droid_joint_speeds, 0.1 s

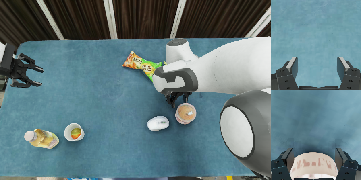R joints 0 24 10 -130 -14 128 -50, 413 -197 31, -40 -19 -90, 43 -90 0, 56. L joints 13 12 20 -123 -36 110 95, 464 413 190, 3 -57 -82, -100 -5 0, 54. Camera 148 -6 864, 36 2 -93, 2 -100 -2

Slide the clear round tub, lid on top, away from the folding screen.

[0.00, -0.02, -0.01, -0.04, 0.00, 0.02, 0.00, 0.34, 0.00, 0.00, 0.00, 0.00, 0.00, 0.00, 0.00, 0.37]
